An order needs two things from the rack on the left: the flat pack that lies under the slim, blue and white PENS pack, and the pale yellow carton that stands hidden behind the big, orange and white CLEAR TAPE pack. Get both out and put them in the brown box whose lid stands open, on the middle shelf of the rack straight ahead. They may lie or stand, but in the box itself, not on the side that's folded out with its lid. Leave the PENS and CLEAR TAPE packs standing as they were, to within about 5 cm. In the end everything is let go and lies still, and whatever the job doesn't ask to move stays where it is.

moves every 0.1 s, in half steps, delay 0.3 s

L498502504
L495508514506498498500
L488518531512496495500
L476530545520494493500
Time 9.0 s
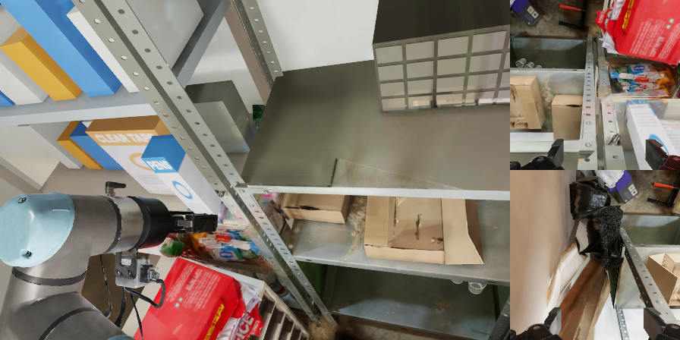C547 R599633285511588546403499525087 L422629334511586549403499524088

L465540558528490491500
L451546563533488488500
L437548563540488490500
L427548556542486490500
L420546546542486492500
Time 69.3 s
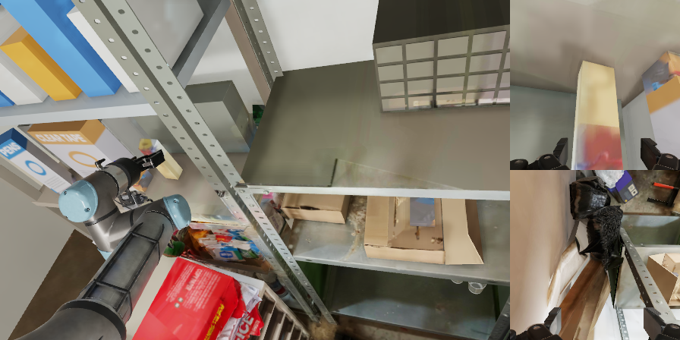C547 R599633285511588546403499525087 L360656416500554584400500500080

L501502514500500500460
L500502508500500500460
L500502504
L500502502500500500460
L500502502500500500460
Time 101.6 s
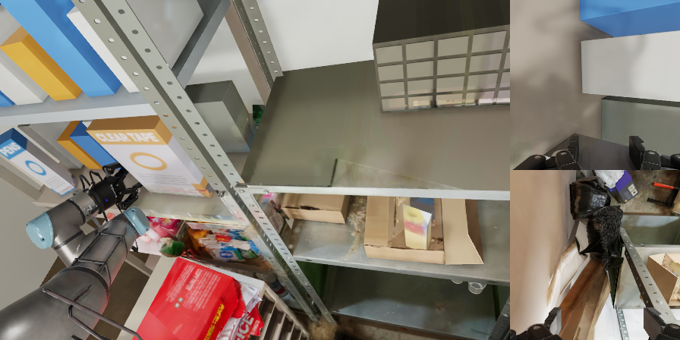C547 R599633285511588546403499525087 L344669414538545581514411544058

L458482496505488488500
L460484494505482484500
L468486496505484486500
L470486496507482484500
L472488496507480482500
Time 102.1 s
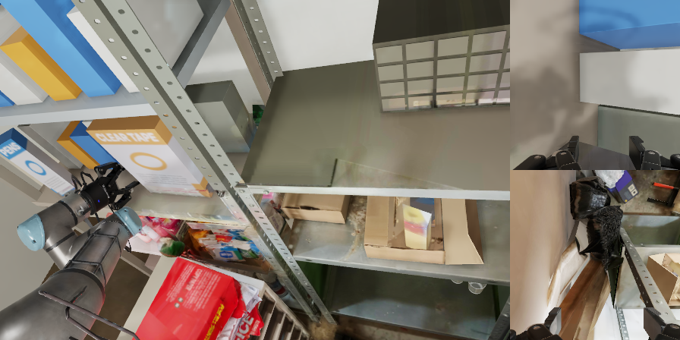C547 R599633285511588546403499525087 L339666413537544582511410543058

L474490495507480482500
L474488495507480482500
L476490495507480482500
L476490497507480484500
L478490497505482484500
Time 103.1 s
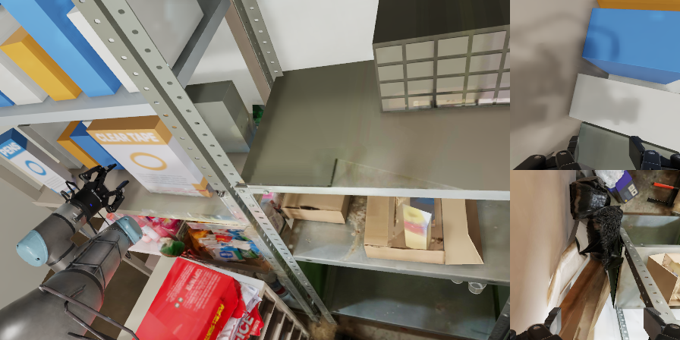C547 R599633285511588546403499525087 L331662412526532591486408537058

L482484499503490482500
L490490501501494490500
L494496500502496494500
hold
hold
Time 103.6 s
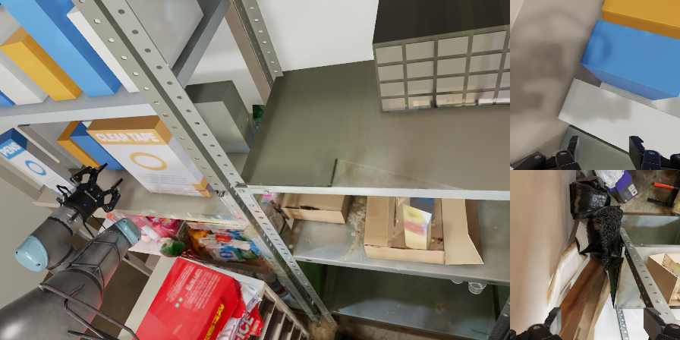C547 R599633285511588546403499525087 L327659412522527594471410533058

hold
hold
hold
hold
hold
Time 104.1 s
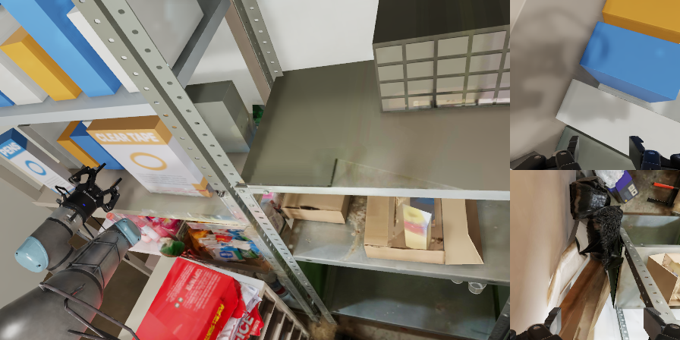C547 R599633285511588546403499525087 L326658412522526594468411532058

L492498502498498498500
L468494508493492490500
L433488514487480477500
L391480520482468461500
L353472522477454447500
L323464518474442435500
L302458511474434427500
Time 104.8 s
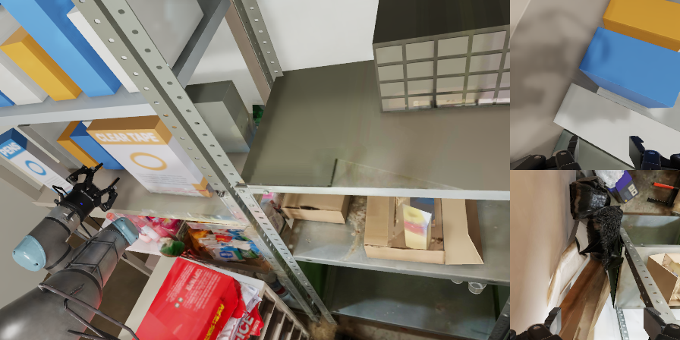C547 R599633285511588546403499525087 L322658413519527594464413532058

L296456499476430425500
L301454489480430427500
L317456480484434433500
L345462476487442443500
L383470478492456456500
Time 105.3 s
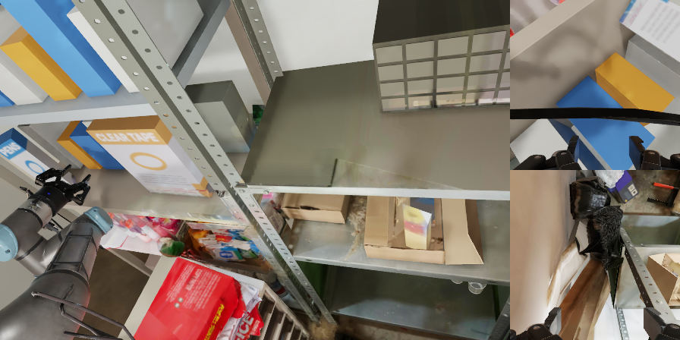C547 R599633285511588546403499525087 L296653415502536593429435526058

L425480484495472472500
L457488490497484484500
L478494495498492492500
L490498499500496496500
L496500500
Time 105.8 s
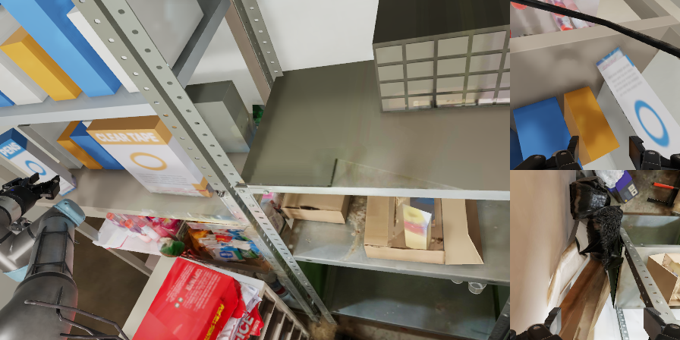C547 R599633285511588546403499525087 L275648413487543589409458507058

L498500500
hold
hold
hold
L492500506504492494530
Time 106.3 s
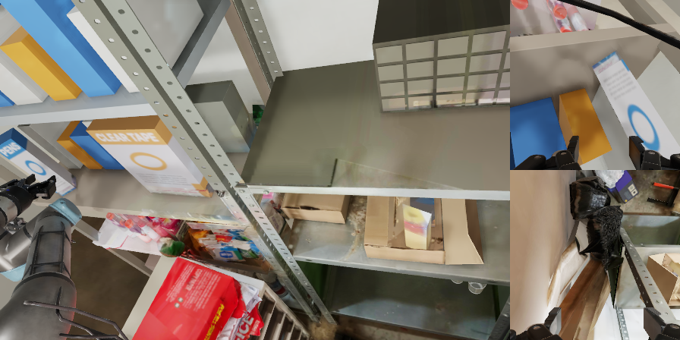C547 R599633285511588546403499525087 L273647412486544589408461505058

L483500513507484486530
L473500519511476479530
L467500526515472475529
L463500528517468473514
L461500528517468473500
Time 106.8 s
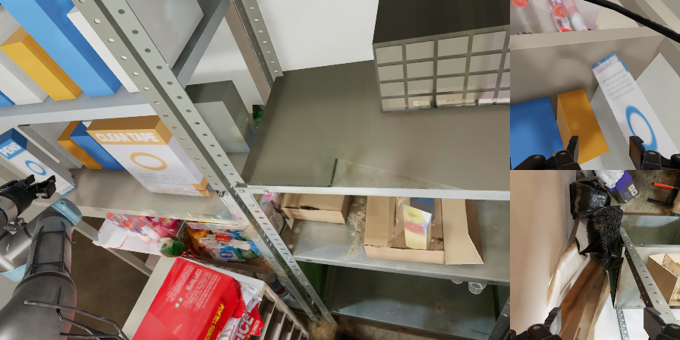C547 R599633285511588546403499525087 L271647413484543589407463502066

L462500530516466471500
L462500530516466471500
L462500530516466471500
L461500528518466471500
L462500530517468473500
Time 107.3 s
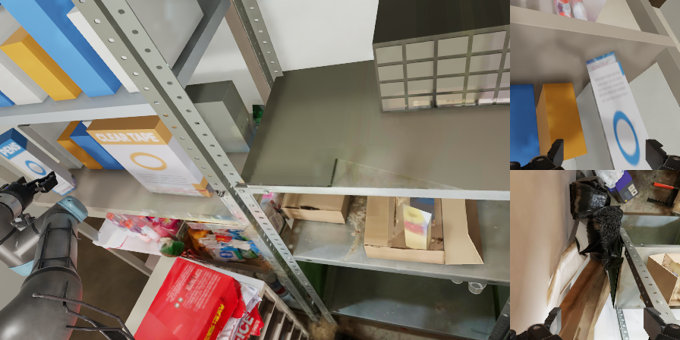C547 R599633285511588546403499525087 L266647417476539589404477484088

L464500530517470475500
L466500534513476479500
L470500538511480483500
L474500539507488490500
L476502541504492492500
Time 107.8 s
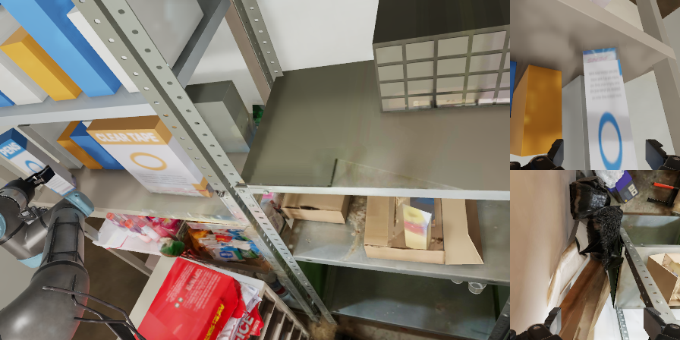C547 R599633285511588546403499525087 L260647421466535587406493466088

L478502543502496496500
L480502545
L486502535
L488500533
L488500533
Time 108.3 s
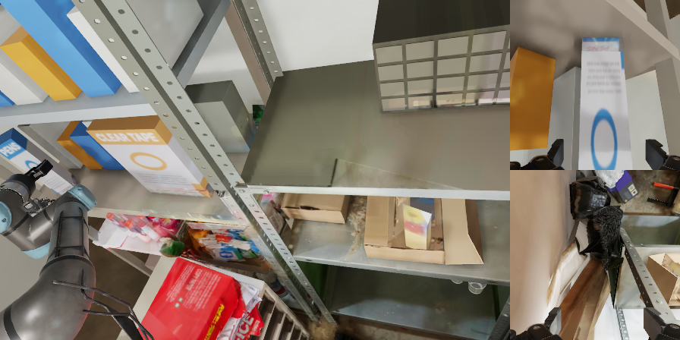C547 R599633285511588546403499525087 L256647426462534586409500459088

L490500529
L491502526
L493502522
L495502516500500500460
L497502512500500500460
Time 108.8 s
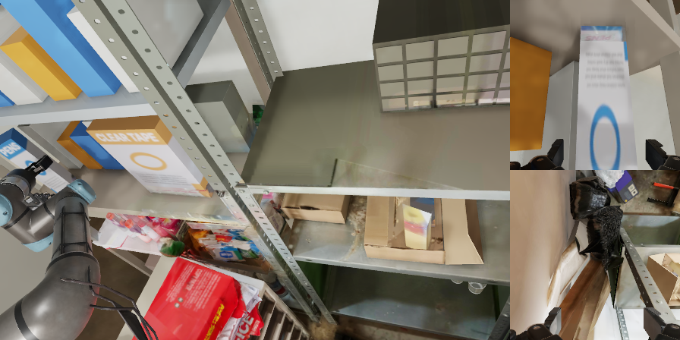C547 R599633285511588546403499525087 L253647432462534586409500459088

L498502508500500500460
L500502506
L502500504500500500460
L502500504500500500460
L502500502500500500460
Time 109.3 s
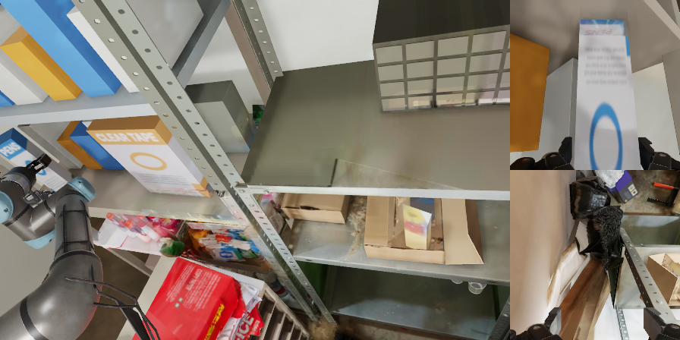C547 R599633285511588546403499525087 L252647434461534586409500459066

L502500502500500500460
L502490500
L502478498
L506470492
L511462485
L515454479
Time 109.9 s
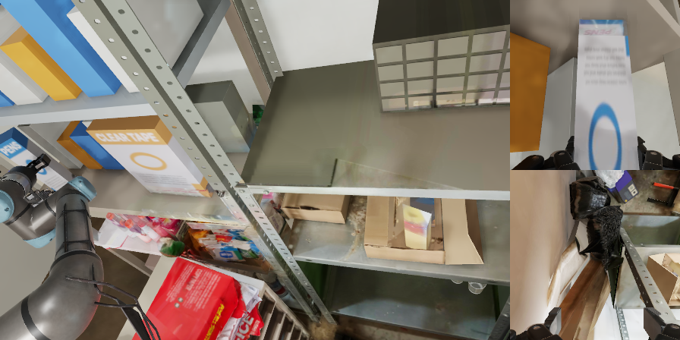C547 R599633285511588546403499525087 L252647434461534586409500459061

L519456475
L515466479
L511474485
L505480490
L504484494
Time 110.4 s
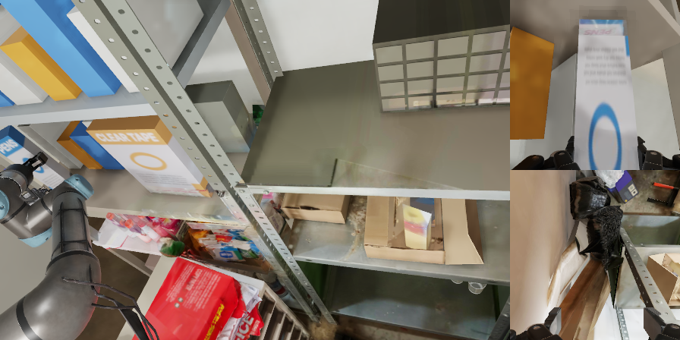C547 R599633285511588546403499525087 L254643433462534586409500459061

L502488496
L500490496
L500490496
L500492498
L500496498
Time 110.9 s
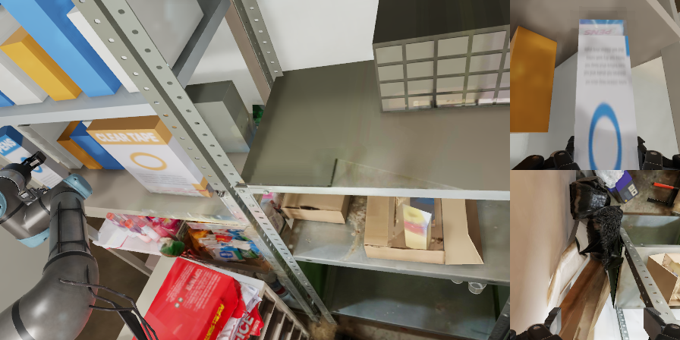C547 R599633285511588546403499525087 L255642431462534586409500459061

hold
hold
hold
hold
L506500500498502500490
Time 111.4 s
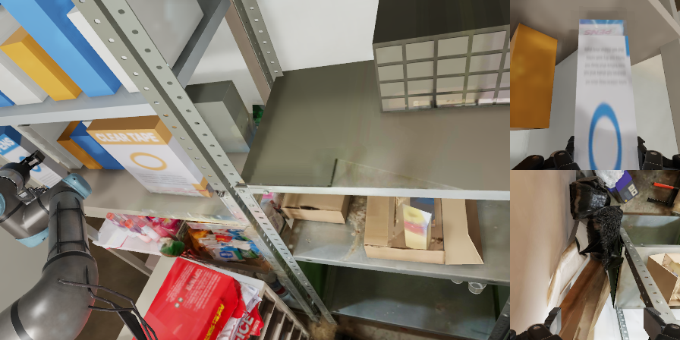C547 R599633285511588546403499525087 L255640431461534586409500459061

L526494495498504498490
L557484489498510498490
L597474479498516498490
L639466469500522500490
L674462453500526500490
L705462433500530500490
L728466412500534500490
L744472391500536500490
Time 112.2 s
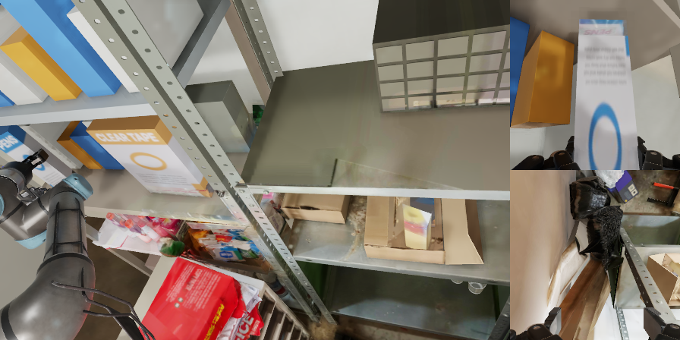C547 R599633285511588546403499525087 L265638428467535588407500464061

L689482410500528500490
L693490398500528500490
L692500388500528500490
L701506373500530500490
L701514365500530498490
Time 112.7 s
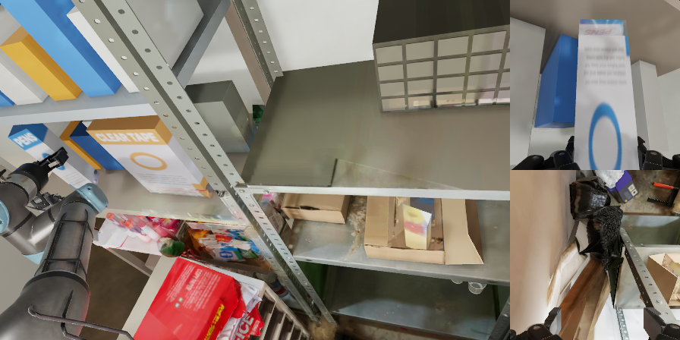C547 R599633285511588546403499525087 L297633416481535592402500480061

L683518370500528498490
L654520386500522498490
L615518412500518500490
L575514442500512500490
L544510466500506500490
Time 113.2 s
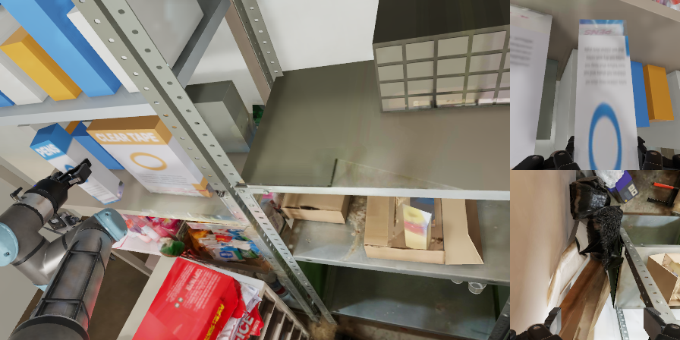C547 R599633285511588546403499525087 L326633398495535594400501494061

L523506483
L512504493
L506502498
hold
hold
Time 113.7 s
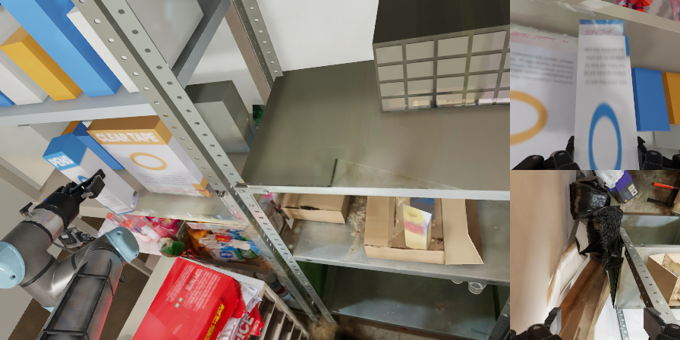C547 R599633285511588546403499525087 L337635389500535594400501500061

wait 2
L538500498500504500490
L631502481500514500490
L740508451500526502490
L722508452500524502490
L774520417500532502490
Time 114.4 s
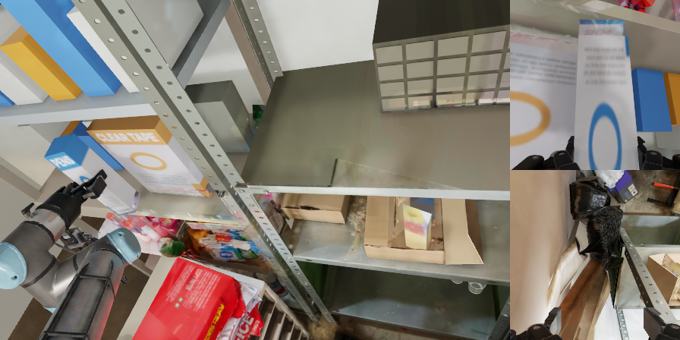C547 R599633285511588546403499525087 L339635388501535594400501501061

L702520429500524502490
L715530406500528500490
L679530410502524500490
L632526429502518500490
L584518451500512500490
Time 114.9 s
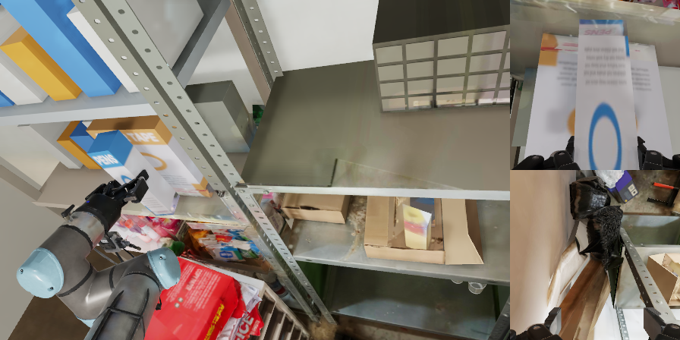C547 R599633285511588546403499525087 L373637380513535593401500514061

L545510474500506500490
L521506487
L510502493
L504502498
hold
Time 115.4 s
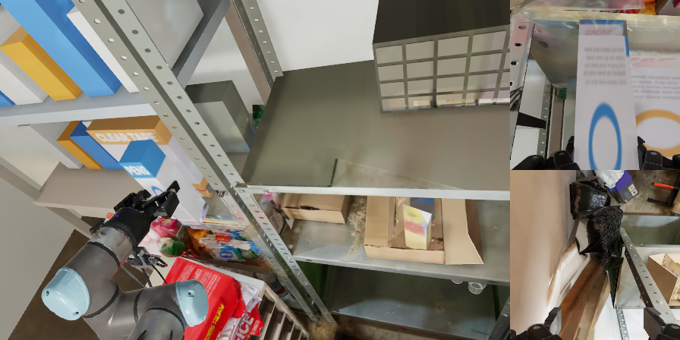C547 R599633285511588546403499525087 L392640371521534591403500523061

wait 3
L506504508
L515508513
L517508513
L521508515
L523510515
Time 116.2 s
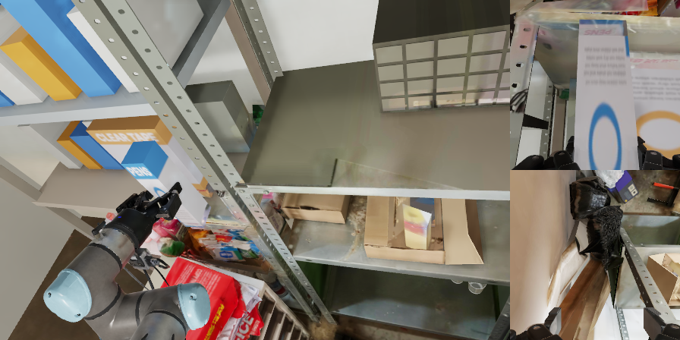C547 R599633285511588546403499525087 L393640370522535591403500523061

L523510515
L523510515
L523510515
L521510513
L519510513
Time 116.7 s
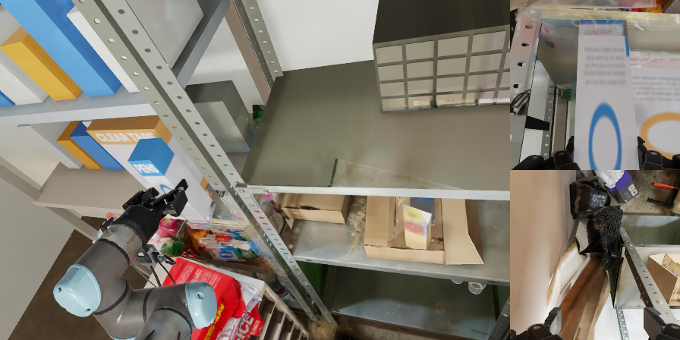C547 R599633285511588546403499525087 L396642373522534591403500523061

L517510511
L517510511
L515508509
L515508509
L512506507
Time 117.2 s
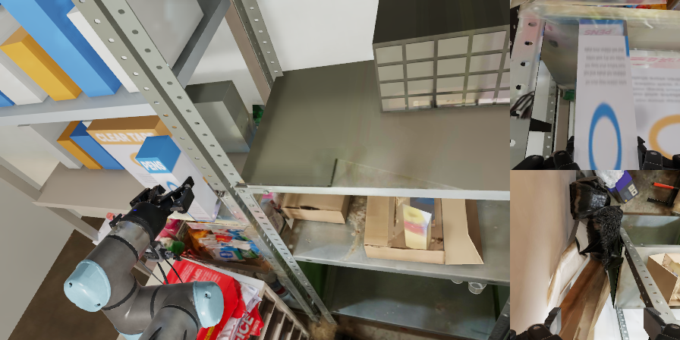C547 R599633285511588546403499525087 L399643375522534591403500523061

L510506507
L508506506
L506506506
L506508504
L504508504
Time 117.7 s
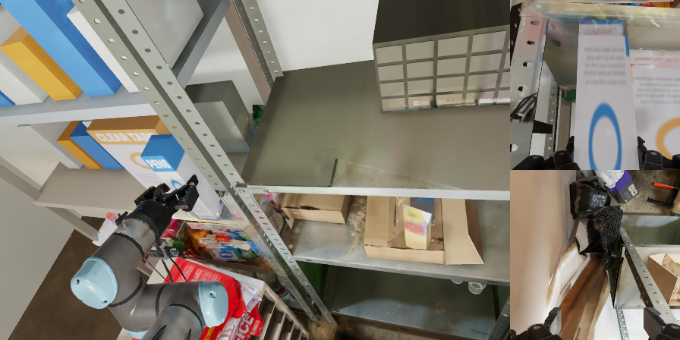C547 R599633285511588546403499525087 L401644376522534591403500523061

L504508502
L502508502
L502508502
L502510502
L502510502
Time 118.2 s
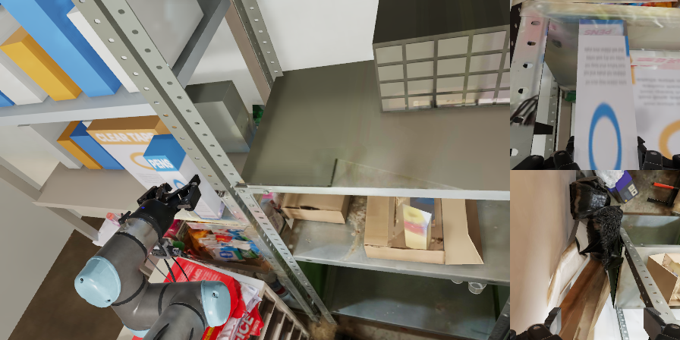C547 R599633285511588546403499525087 L402645376522534591403500523061

L502510502
L502510504
L502508504
L502506502
L502504502
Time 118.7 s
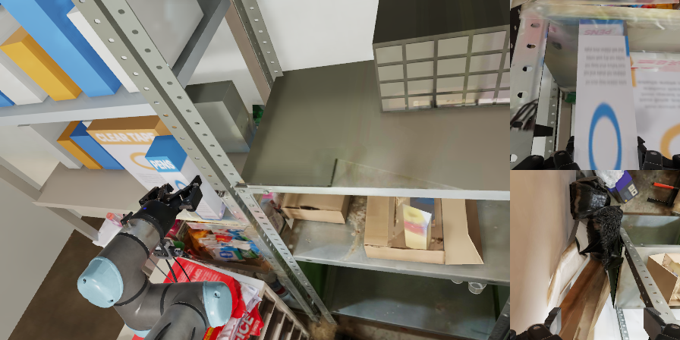C547 R599633285511588546403499525087 L402646377522534591403500523061

hold
hold
hold
L500502500500500500527
L500500500500500500527
L500500500500500500527
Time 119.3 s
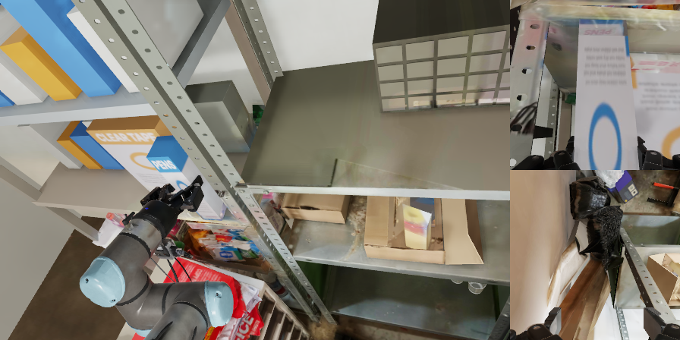C547 R599633285511588546403499525087 L402647377522534591403500523061

L500500500500500500527
L500500500500500500521
L500500500500500500505
hold
hold
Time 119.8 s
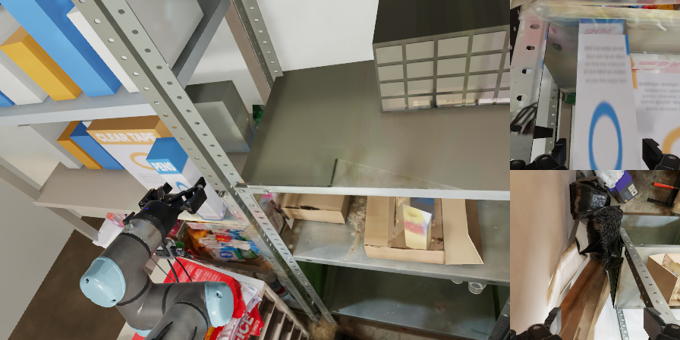C547 R599633285511588546403499525087 L402647377522534591403500523085

hold
L497496486
L487486451494498502500
L477478405488496503500
L467476364482494505500
L464482344480494505500
L468490359484494503500
L476496397488496503500
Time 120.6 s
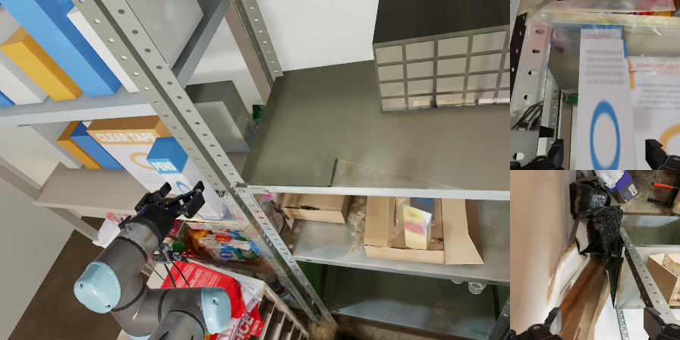C547 R599633285511588546403499525087 L401645372521536591403500522087

L485500437492498502500
L492502466
L495502482
L498502492
L498502496
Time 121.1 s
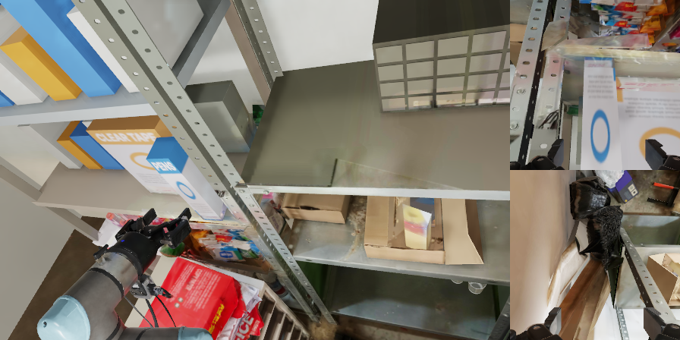C547 R599633285511588546403499525087 L397643354518543588402500520087

hold
hold
hold
hold
hold
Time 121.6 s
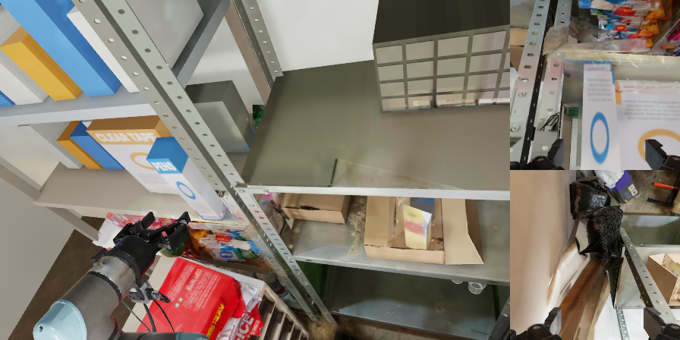C547 R599633285511588546403499525087 L397644353518544588402500520087

hold
hold
hold
hold
hold
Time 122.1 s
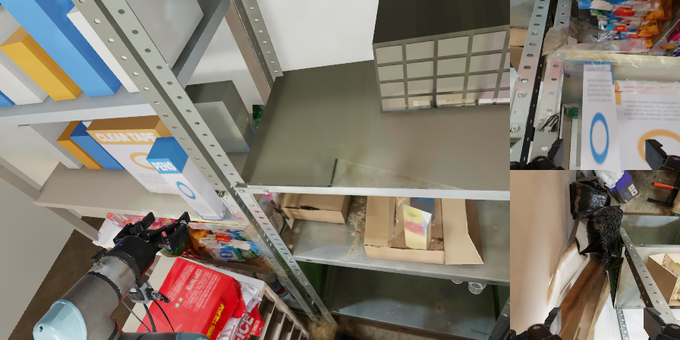C547 R599633285511588546403499525087 L397644353518544588402500520087

hold
hold
hold
hold
hold
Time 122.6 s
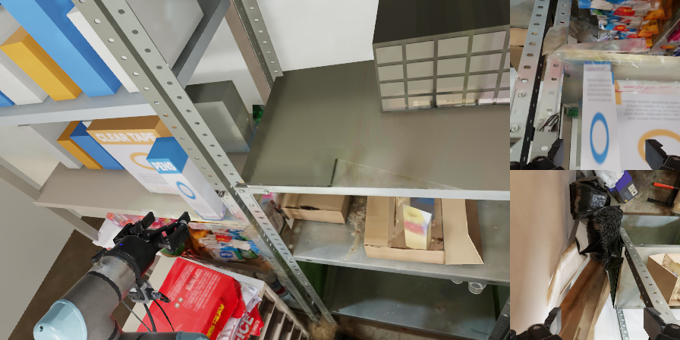C547 R599633285511588546403499525087 L397644353518544588402500520087

done
